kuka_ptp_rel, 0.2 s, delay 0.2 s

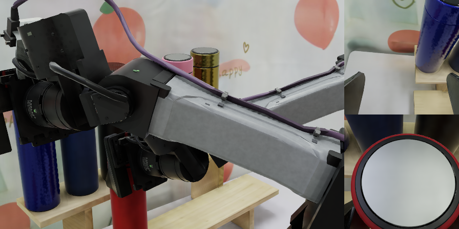R joints 67 109 92 -15 58 26, 316 171 233, 95 9 -28, 10 -99 3, 64. L joints 36 58 75 -34 30 9, 291 346 371, 96 8 -26, 8 -100 0, 84. Camera -326 531 631, 76 -54 -36, -58 -81 0

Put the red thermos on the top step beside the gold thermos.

R: PTP_REL {A1 0.14, A2 1.89, A3 13.10, A4 -10.79, A5 0.26, A6 0.10}
R: GRIP(23.2)
L: GRIP(83.9)
